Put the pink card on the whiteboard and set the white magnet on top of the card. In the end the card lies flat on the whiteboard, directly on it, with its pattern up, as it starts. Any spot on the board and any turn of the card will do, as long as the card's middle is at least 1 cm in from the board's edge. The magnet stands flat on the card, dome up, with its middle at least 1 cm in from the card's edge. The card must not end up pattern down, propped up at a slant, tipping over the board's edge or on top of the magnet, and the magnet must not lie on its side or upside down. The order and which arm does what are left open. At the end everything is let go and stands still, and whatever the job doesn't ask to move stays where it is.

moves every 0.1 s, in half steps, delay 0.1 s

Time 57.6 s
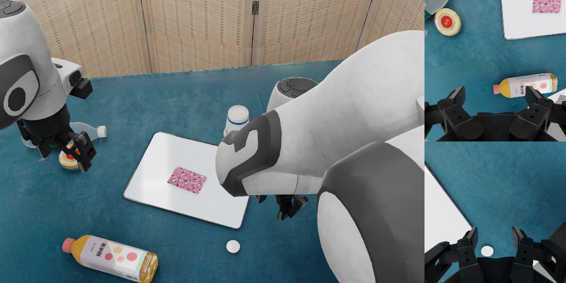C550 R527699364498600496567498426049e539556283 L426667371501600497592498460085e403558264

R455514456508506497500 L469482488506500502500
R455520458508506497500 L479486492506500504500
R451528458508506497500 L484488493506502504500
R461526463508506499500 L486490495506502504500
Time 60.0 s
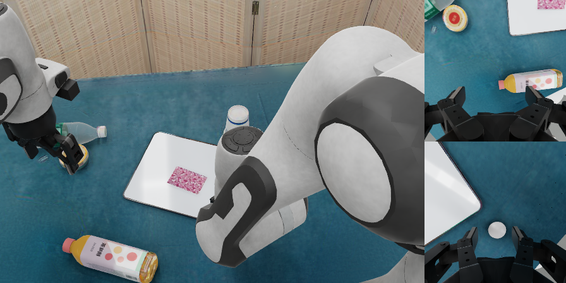C550 R509714354500600499565500424049e541558300 L422665368500600500592500460085e400560258

R502500494 L500498504
L500498504
L500498504
hold
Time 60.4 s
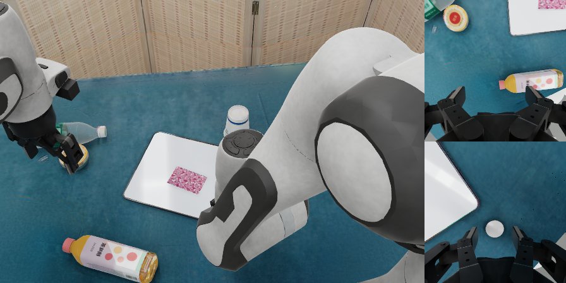C550 R509714353500600499565499424049e541558300 L421665369499600500592501460085e400560259

hold
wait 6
R500506502
R500512502
R500518502
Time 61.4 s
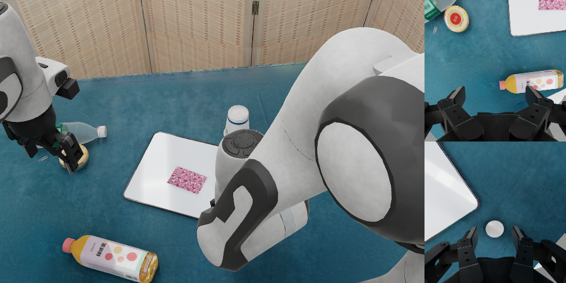C550 R509714353500600500565500424049e541558301 L421665369499600500592501460085e400559259

R498524500
R492530495
R486530493496500506500
R483530493494500506500
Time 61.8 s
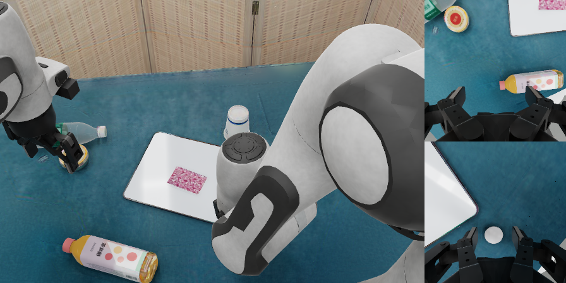C550 R511716353502600502565500424049e543559303 L421665369499600500592501460085e400559259

R482528497494500504500
R484522499
R484518503
R486514505
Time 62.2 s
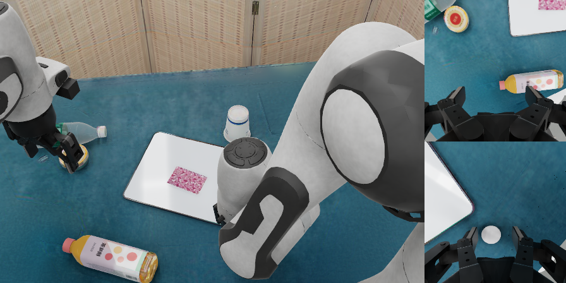C550 R510718352501600501565500424049e544559306 L421665369499600500592501460085e400559259

R485514507
R487512507
R488512505
R488512503
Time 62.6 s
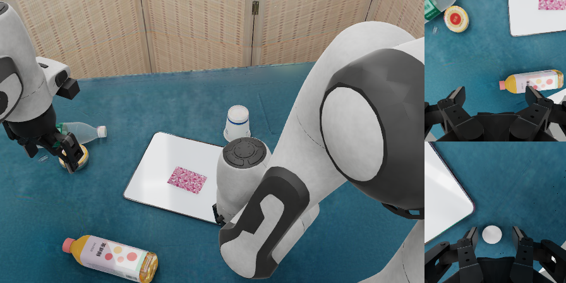C550 R510718352501600501565500424049e544560307 L421665369499600500592501460085e400559259

R492510501
R496508502
hold
hold
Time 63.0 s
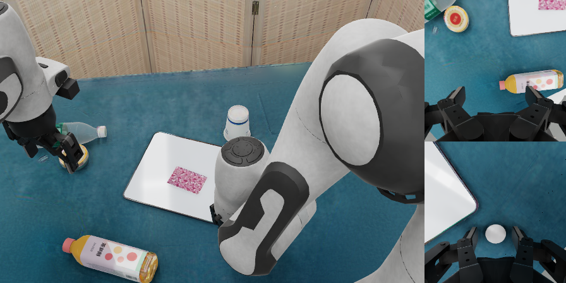C550 R508720353500600499565500424049e544561310 L421665369499600500592501460085e400559259

R502496500
R502494500
R502494500
R502494500
R502494500
R502494500
R502494500
R504496500
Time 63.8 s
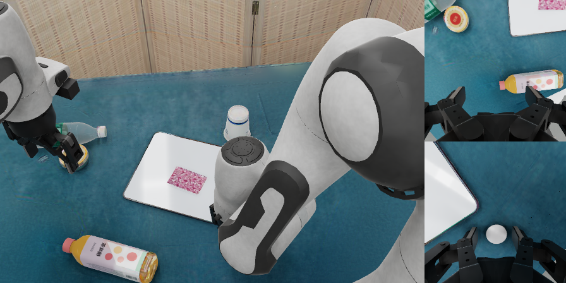C550 R508720353499600499565499424049e544561311 L421665369499600500592501460085e400559259

R504496500
R506496500
R506496500
R504498498
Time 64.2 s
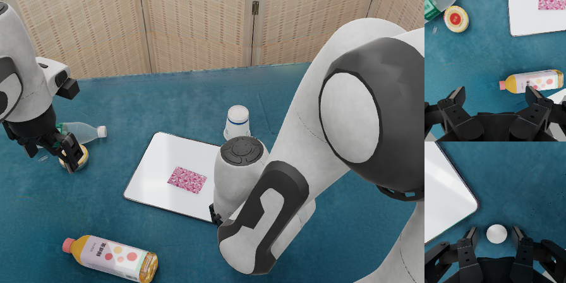C550 R508720353500600499565499424049e544561311 L421665369499600500592501460085e400559259

R502498498
R500500496
R500500494
R500502494500500502460
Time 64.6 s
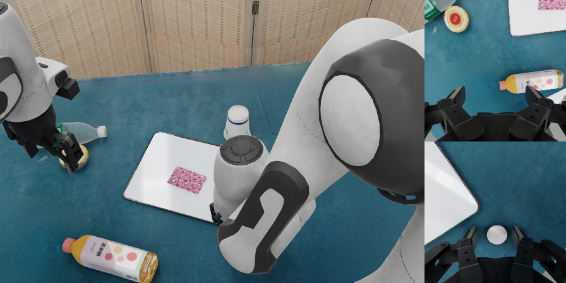C550 R508719353500600500565499424049e544561310 L421665369499600500592501460085e400559259

R502502496500500502460
R502502496500500502460
R502500496500500502470
R500502498500500502473
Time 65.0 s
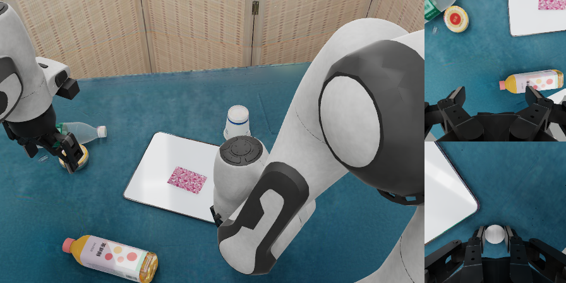C550 R508719353501600500565499424027e544561310 L421665369499600500592501460085e400559259

R500502498500500502473
R500502498500500502473
hold
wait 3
R500496500
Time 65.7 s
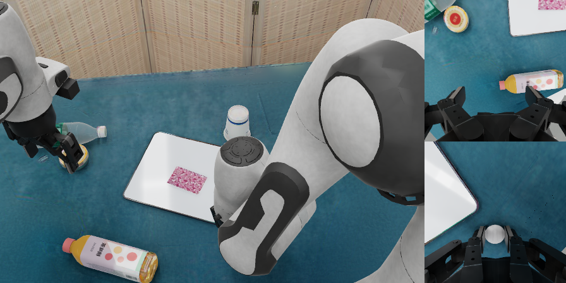C550 R508719353500600500565500424027e544561310 L421665369500600500592501460085e400559259

R500490500
R500472500
R502454502
R506436504504496496490
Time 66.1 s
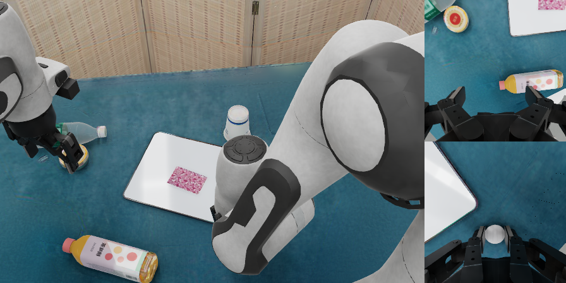C550 R507718352497600498564500423027e543560307 L421665369500600500592500460085e400559259

R514424505505494492490
R514438503505494490490e442482367
R508454505505494490490
R498474502505496492490
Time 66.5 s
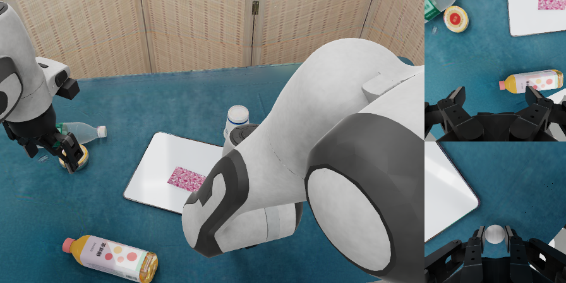C550 R509710353498600499564501423027e537557293 L421665369500600500592500460085e400559259

R490488495
R484496493
R482496495
R482496497
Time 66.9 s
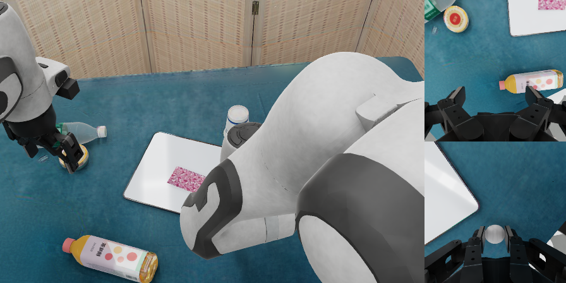C550 R511709353500600501565501424027e535557288 L421665369500600500592500460085e400559259

R484494499
R488494503
R492494505
R496496506
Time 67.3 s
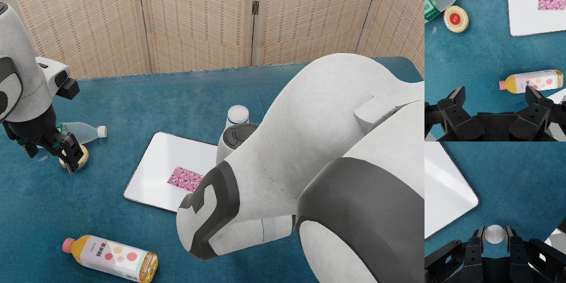C550 R509709352500600500566500425027e535557287 L421665369500600500592500460085e400559259

R500496504
hold
hold
hold
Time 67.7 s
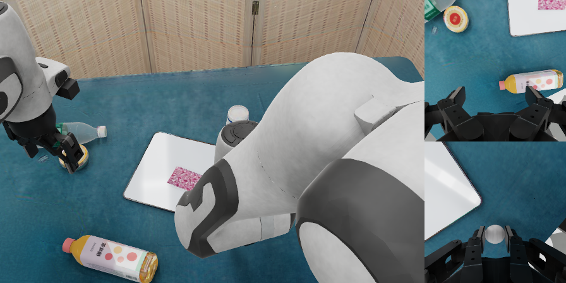C550 R508708353500600500565500424027e535557287 L421665369500600500592500460085e400559259

hold
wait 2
R486500525
R470500550
R470500550
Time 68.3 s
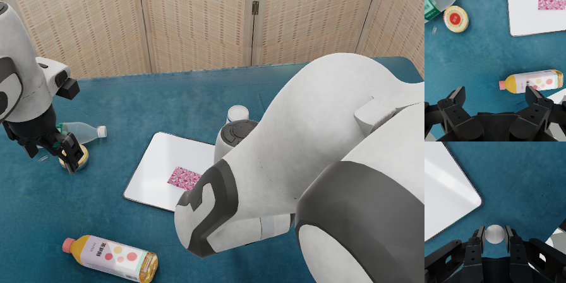C550 R508707355502600502565500424027e535557288 L421665369500600500592500460085e400559259

R459504563496500504490
R450510572493498508490
R440512582491498509490
R447516562491500513490
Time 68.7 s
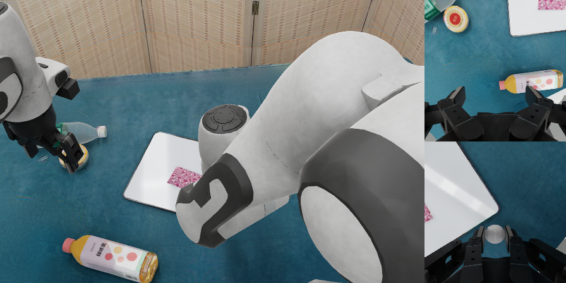C550 R504705363505600504565500424027e537557293 L421665369500600500592500460085e400559259

R447518566489500513490
R448520572491500509490
R444518582493498508490
R451520562493498508490
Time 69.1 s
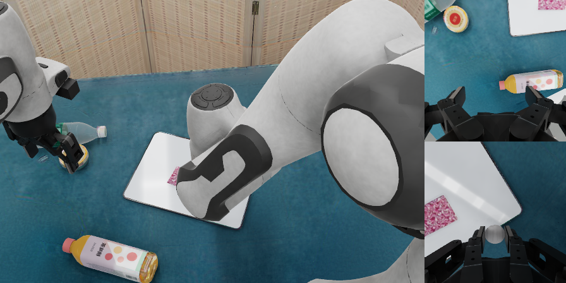C550 R498704372503600503565500424027e543559304 L421665369500600500592500460085e400559259

R449524564493498508490
R451528568494498506490
R446528580494498506490
R443538586494498506490
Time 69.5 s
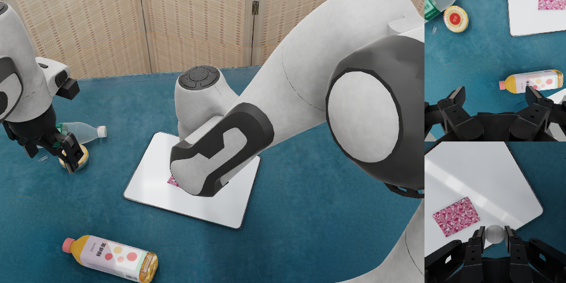C550 R491703382502600502565501424027e545563314 L421665369500600500592500460085e400559259

R447546584494498504490
R456554575496498504490
R470554556
R481560541
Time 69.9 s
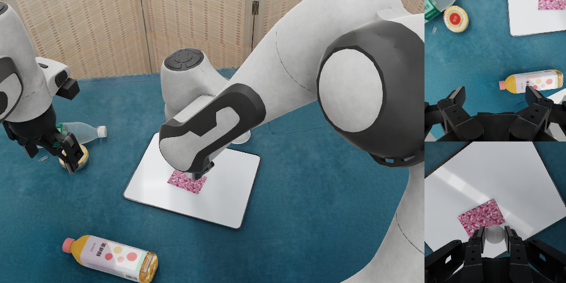C550 R484704392501600501565501424027e546568323 L421665369500600500592500460085e400559259

R490562529
R494562526
R494560522
R495556520
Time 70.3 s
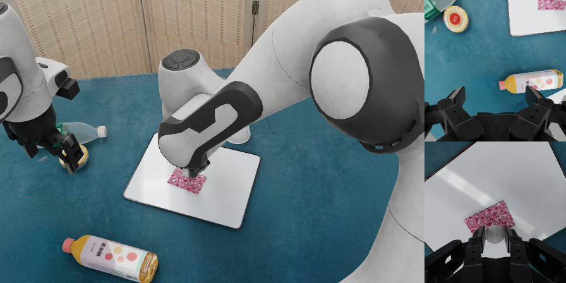C550 R482708395500600500565500424027e545571329 L421665369500600500592500460085e400559259

R495556518
R497554516
R497556514
R497554514
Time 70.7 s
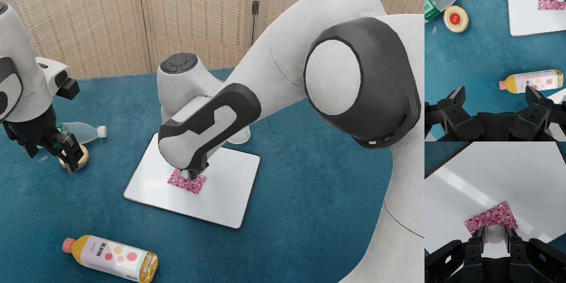C550 R482711396501600500565499424027e545573331 L421665369500600500592500460085e400559259

R497548514
R497544514
R497538514
R497536514
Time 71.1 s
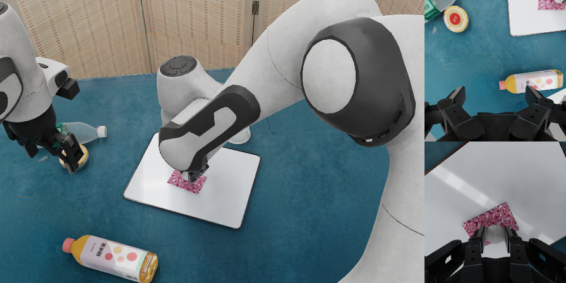C550 R482712395501600499565499424027e545575333 L421665369500600500592500460085e400559259

R497536514
R497536514
R497536510
R496528506
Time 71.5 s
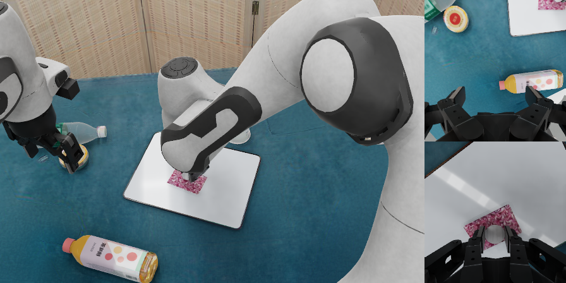C550 R482714397501600501565500424027e545576334 L421665369500600500592500460085e400559259

R496518502
R496504502
R498496502
hold
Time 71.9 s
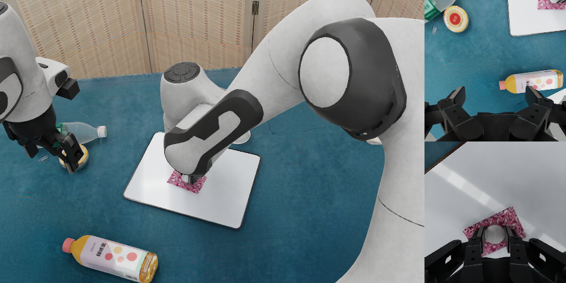C550 R482717397499600500565500424028e545578337 L421665369500600500592500460085e400559259

R500496498
R502496498
R502496498
R502496498
R502496498
R502496498
R502496498
R502496498500500500522
R502496498500500500522
R502496498500500500522
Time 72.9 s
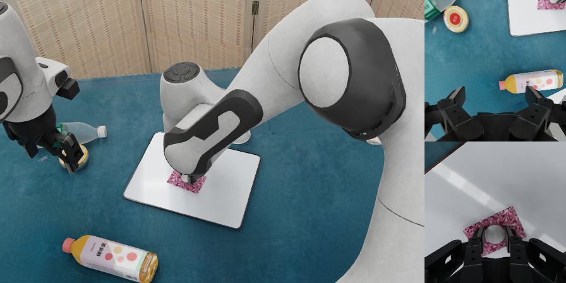C550 R481717398499600500566500425032e545578337 L421665369500600500592500460085e400559259

R502496498500500500513
R502496498
R502496498
R502496498
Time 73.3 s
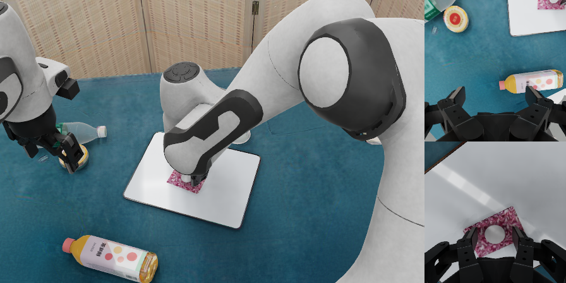C550 R481717398499600500566500425049e545578337 L421665369500600500592500460085e400559259

R502496498
R502496498
R502496498
R502496498
R502498496
R502480496
R502462494
R502430494498500500510
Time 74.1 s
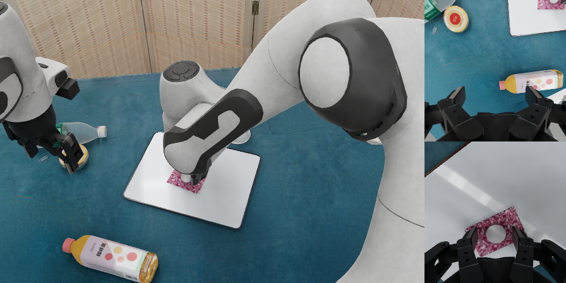C550 R481716398499600501566501425049e545577336 L421665369500600500592500460085e400559259

R507406490496500498510
R509390491496500498522
R513384489498500498513
R513394487498498498524
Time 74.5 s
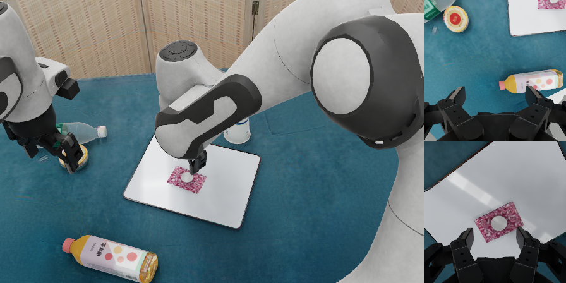C550 R480703399499600501565501424066e546572330 L421665369500600500592500460085e400559259

R513408485496498498513
R513442485496498498513
R509472487
R507494486
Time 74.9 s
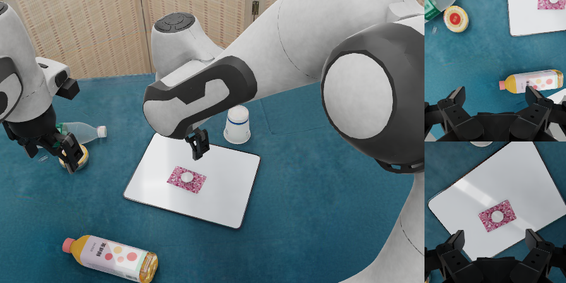C550 R481690399501600502565501424085e546566320 L421665369500600500592500460085e400559259

R505504486494498504500
R503504488494498504500
R501502492494498504500
R500500494
